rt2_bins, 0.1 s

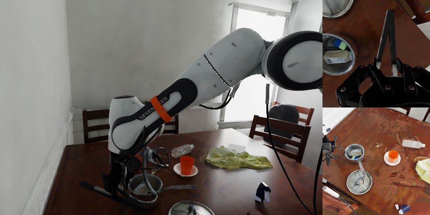R 635 195 152, 1 4 -100, -11 99 4, 53. Camera 182 570 602, 59 -77 -22, -79 -62 5

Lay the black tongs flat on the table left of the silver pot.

0 129 131 117 128 129 127 218
